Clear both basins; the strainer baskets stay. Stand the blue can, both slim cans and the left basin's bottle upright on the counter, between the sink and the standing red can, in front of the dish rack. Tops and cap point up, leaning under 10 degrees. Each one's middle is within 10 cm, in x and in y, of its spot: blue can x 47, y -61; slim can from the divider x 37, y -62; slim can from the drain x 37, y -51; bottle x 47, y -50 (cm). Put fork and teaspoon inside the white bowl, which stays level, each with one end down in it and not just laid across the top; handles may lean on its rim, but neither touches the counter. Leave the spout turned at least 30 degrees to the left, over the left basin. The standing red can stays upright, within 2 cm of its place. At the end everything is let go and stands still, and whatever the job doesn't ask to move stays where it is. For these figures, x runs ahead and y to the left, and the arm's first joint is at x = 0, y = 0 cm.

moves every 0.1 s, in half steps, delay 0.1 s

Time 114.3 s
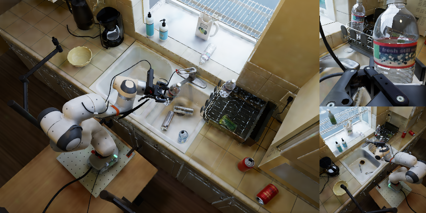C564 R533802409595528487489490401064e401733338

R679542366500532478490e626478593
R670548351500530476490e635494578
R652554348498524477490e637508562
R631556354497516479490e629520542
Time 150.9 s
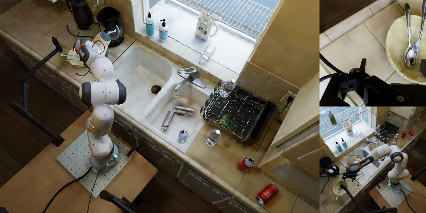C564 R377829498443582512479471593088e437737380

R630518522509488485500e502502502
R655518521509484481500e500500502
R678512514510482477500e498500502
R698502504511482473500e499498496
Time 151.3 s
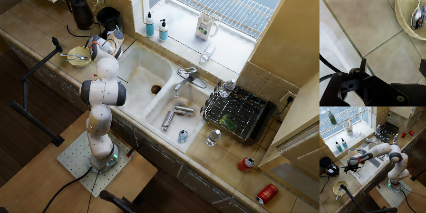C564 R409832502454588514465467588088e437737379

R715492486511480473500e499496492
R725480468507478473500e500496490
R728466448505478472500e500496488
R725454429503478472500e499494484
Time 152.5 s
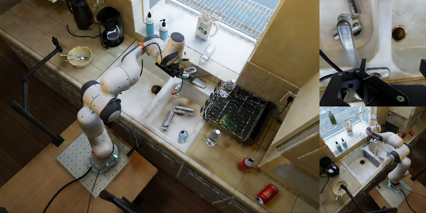C564 R527798448498600509422493563088e435733367

R546466431495494495500e500498490
R523482459e499498494
R507496485e498500500
R500504498
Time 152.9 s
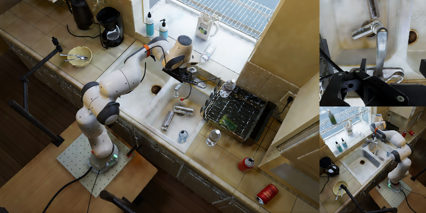C564 R533793439500600507420496561088e435732365

R502504500
R502504498
R502504498
R502504498
R502504498
R502504498
hold
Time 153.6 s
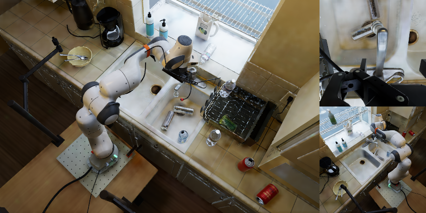C564 R534794439500600507420496560088e435732365

hold
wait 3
R499520496503498496500
R498538489505496495500
R494552487505494493500
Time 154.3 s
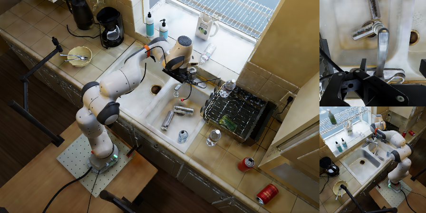C564 R534797438502600507420497559088e434732364

R494548487507494493500
R495546491507496493500
R497548491507496493500
R499548496505496495500
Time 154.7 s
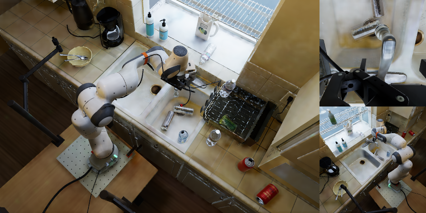C564 R533807436506599511417499556088e429731361

R498548498505496495500
R502548498505496495500
R502548500505498495500
R481528515502512498500
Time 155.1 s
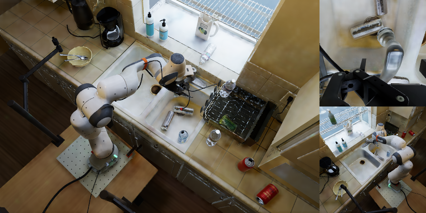C564 R534817436509599514416500555088e428730361

R460508530502524500500
R450494540500528498500
R453496535498530498500
R461504536500530500500
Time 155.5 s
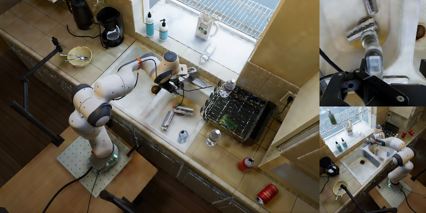C564 R525818442512598512429500570088e425730361

R460504542500530500500
R462502542500530500500
R464502545498528500500
R470502548500528500500
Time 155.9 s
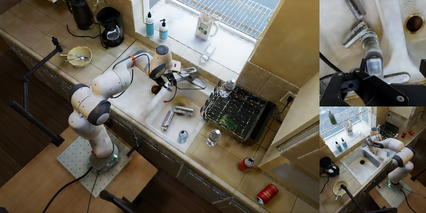C564 R518818451514598510446500584088e424730363

R473502550500530500500
R475502551500530500500
R475502552498528500500
R481500553498528500500
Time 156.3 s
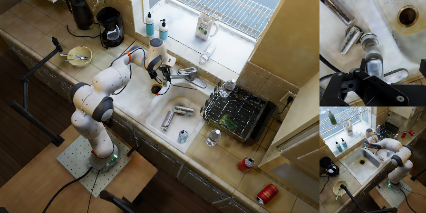C564 R512818462517598506465500594088e427731366

R482500556500530500500
R486500556500530500500
R488500557500530500500
R492500558500530502500
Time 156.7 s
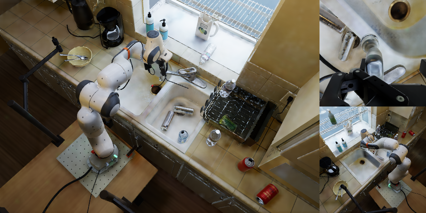C564 R510818473518598502487500599088e433734372

R496500558500528502500
R498500548500522500500
R500500536500516500500
R494462509504510499500
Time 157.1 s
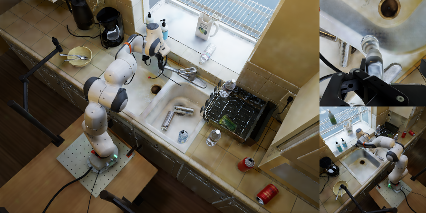C564 R509818483517598499504500600088e438736377

R491424492511508498500
R487402471515508496500
R489414456517508497500
R500434451519508497500
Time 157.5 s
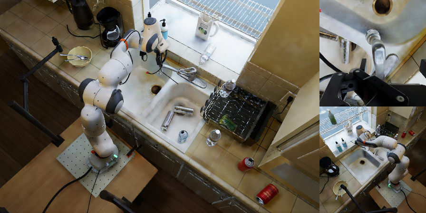C564 R508801479520598507510491599088e431733372

R503434448521508497500
R502434441521508497500
R503436438521508496500
R501468462511504498500
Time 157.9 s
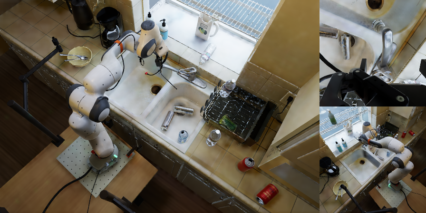C564 R509786467524595520517476596088e421730363

R498498489
R500512510
R506502503
R498496498
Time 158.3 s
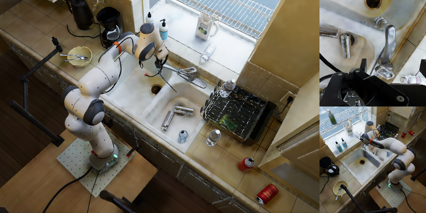C564 R509786466524595521517475595088e417729360

R496500497
hold
hold
hold
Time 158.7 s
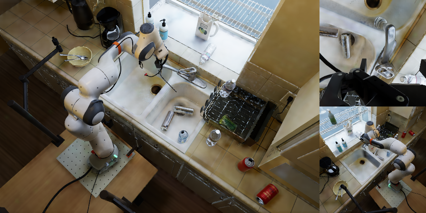C564 R509786466524595521517475595088e419729360

hold
R540536470498510500500e508500503
R627632386489530502500e537502510
R704750269478548508500e579508516
R640684337487530506500e565506513
R597692304486532508500e566510503
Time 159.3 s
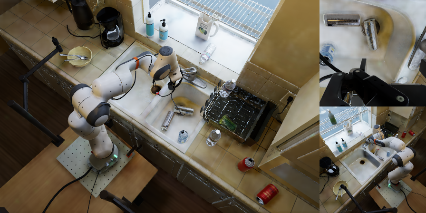C564 R540825430523597505541486590088e428731361

R537714238483546515500e562512484
R538690265486530512500e557512485
R509652341495518505500e559516488
R466572417494520509500e523506486
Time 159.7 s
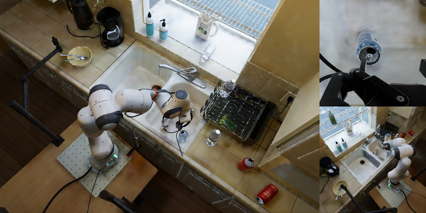C564 R545858391514599492562497578088e441733359

R479560407495512507500e517504483
R508518479
R499490528
R495494505
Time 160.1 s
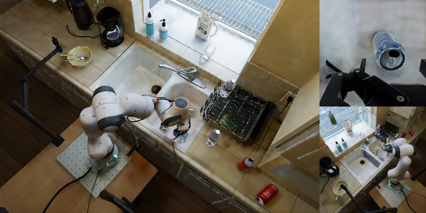C564 R542865381510599489566501575088e443734358

R502504490
hold
hold
hold
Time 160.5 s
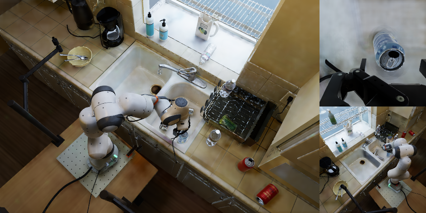C564 R542866379510599489566501575088e444734358

hold
R507518497498492500500
R513538494494486501500
R517550493494488501500
R517542493494492501500
R511522496496494499500
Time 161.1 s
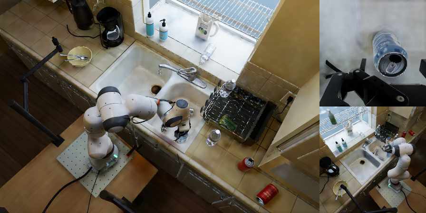C564 R544874378510599487560505580088e449737358

R505518497498496500500
R505520497498496500500
R505522495
R505516497
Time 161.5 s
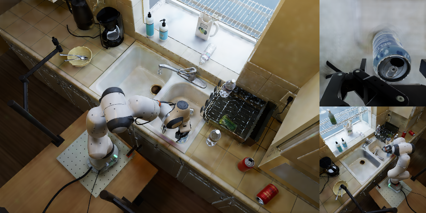C564 R545878378510598485558506582088e453738359

R502510498500498500500
R503510496
R505514497
R505514497
